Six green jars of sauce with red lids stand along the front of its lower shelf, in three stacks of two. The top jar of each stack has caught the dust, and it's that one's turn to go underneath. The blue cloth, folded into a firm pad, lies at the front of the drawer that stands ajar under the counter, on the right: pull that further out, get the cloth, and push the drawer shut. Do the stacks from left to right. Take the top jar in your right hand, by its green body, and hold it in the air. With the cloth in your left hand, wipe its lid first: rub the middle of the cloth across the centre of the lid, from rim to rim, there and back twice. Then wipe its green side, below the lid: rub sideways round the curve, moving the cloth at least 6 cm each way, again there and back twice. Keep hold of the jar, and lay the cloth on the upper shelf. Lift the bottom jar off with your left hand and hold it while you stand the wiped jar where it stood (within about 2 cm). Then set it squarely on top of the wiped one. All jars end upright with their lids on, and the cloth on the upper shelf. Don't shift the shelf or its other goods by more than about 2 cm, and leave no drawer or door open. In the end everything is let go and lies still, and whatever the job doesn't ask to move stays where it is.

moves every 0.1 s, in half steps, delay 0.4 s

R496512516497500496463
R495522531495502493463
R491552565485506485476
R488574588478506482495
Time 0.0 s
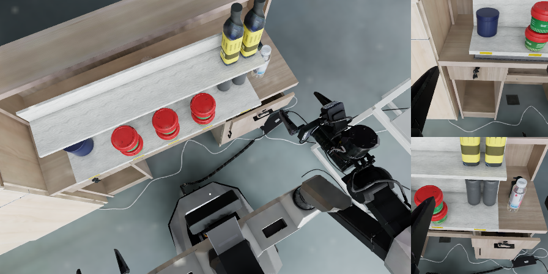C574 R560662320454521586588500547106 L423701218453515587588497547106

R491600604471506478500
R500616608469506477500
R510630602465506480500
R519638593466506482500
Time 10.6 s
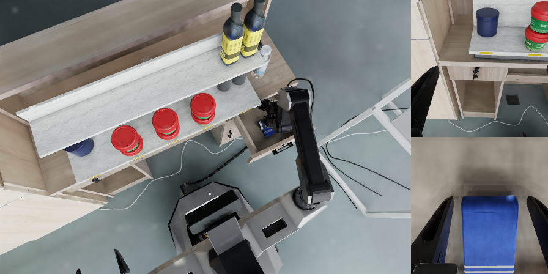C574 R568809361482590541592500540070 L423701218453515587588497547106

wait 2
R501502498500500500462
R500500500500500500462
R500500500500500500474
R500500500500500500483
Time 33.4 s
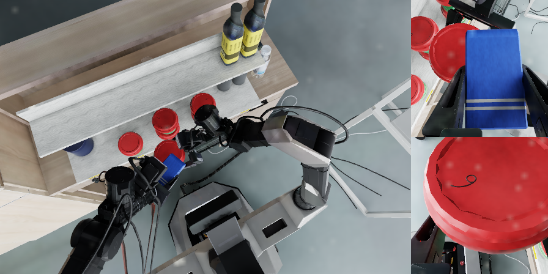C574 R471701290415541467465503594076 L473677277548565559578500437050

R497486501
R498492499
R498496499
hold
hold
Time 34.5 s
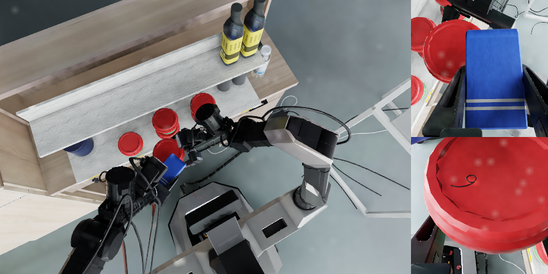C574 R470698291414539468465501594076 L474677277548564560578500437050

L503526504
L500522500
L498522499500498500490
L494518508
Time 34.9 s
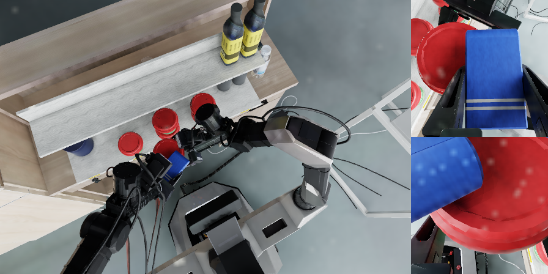C574 R470698291414539468465501594076 L476683280548565559577500437050

L490512515
R500496500 L480510546496498503490
L469510572
L461512588
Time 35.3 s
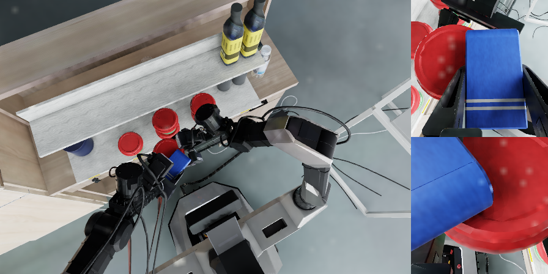C574 R470699291414539468466501594076 L477684281549562561578500437050

L460512590499498502490
L464512583
L467512573
L476514546495500502490
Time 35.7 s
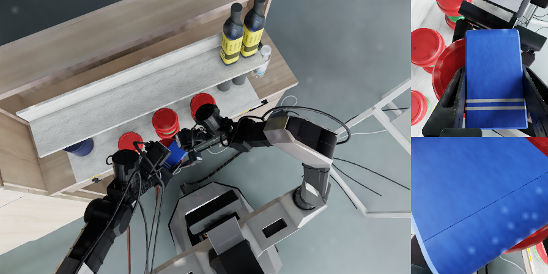C574 R470698291414539468466501594075 L473684294549562561577501436050

L484514526
L497514494
L504518471495500502490
L515518440493502501490
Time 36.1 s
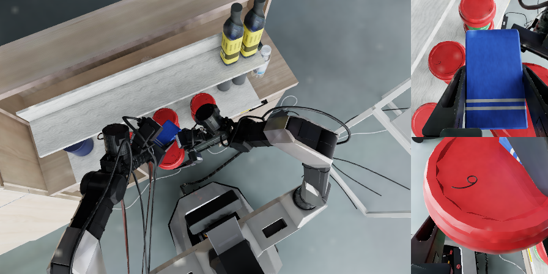C574 R470698291414539468466501594075 L468684306549562561577501436050

L524518420493502501490
R498496504 L535516408493504501490
R498496504 L537516404495504502490
R498496504 L532514413495502502490
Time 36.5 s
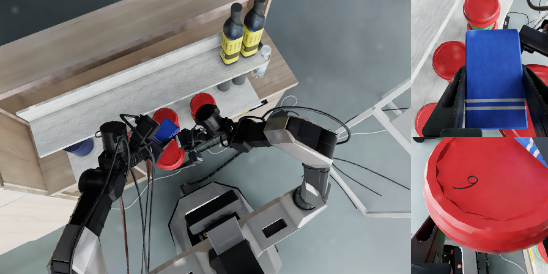C574 R471699290414539467465501594075 L468684303549562561578501437050

L527514417495502502490
L518514444
L510512464495500502490
L496514500495498502490
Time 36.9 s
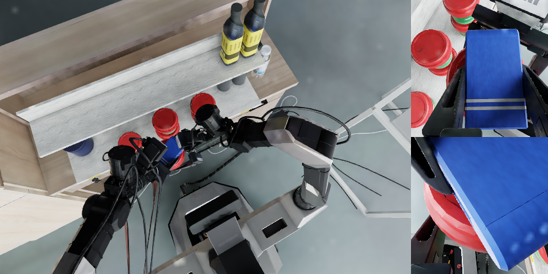C574 R470698290414539467465501594075 L474684287549562561578501437050

L490516520
L479516550
L467514573496496503490
R502504496 L459516587496494503490
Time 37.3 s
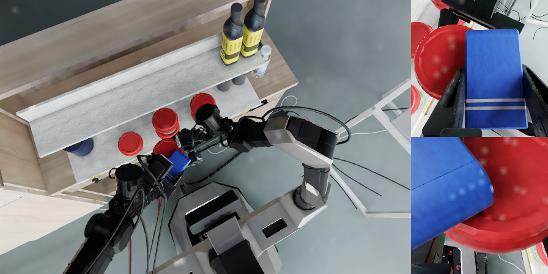C574 R470698290414539468465500594075 L477683281549562562578501437050

R502502496 L461514588
R502502496 L462516582
L466514575496500503490
L475514548
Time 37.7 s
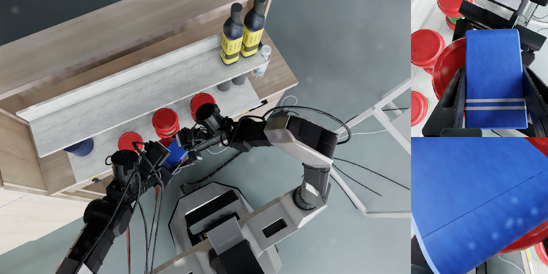C574 R470698291413539469466500594075 L473683292550562561577501437050

L483514527
L497516492495502502490
L504518471493502501490
L517518441493502501490
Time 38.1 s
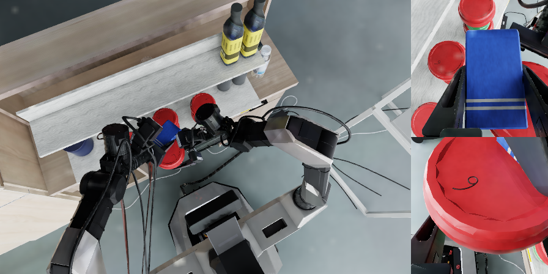C574 R470698291414539468466501594075 L468684306549562561577501437050

R498498504 L524516420493502501490
R497498505 L534516405495504502490
R497498505 L534516405495502502490
R498498504 L533516411495502502490
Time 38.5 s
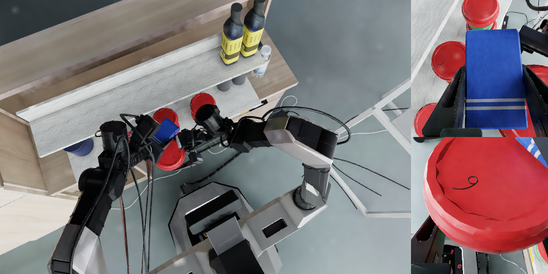C574 R471699290414539467465501594075 L468684303549562561578501437050

L528516420495502502490
L518512444
L511506465496502503490
L492492485496498503490
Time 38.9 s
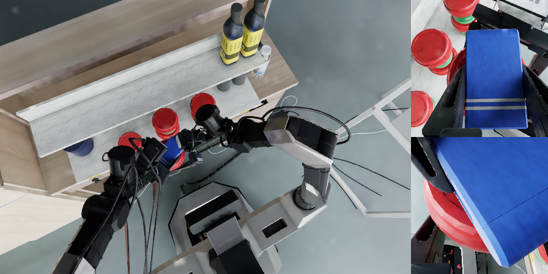C574 R470698290414539467465501594075 L474684287549562562578501437050

L480480490
L460478486497490492490
R503504499 L444482482500482482490
R503508499 L428498469504470466490
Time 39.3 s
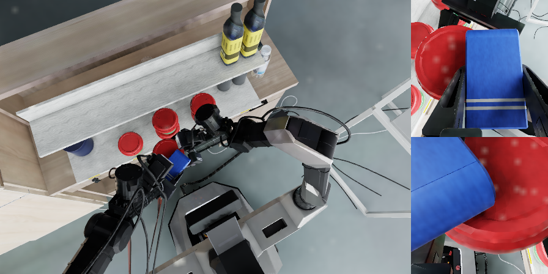C574 R470698290414538468465500594075 L476683280549563561578501437050

R503508499 L422514464507460452490
R504502500 L436524467508456446490
R506496501496500498490 L457524478509456444490
R509482505495500497490 L483520489509458444490
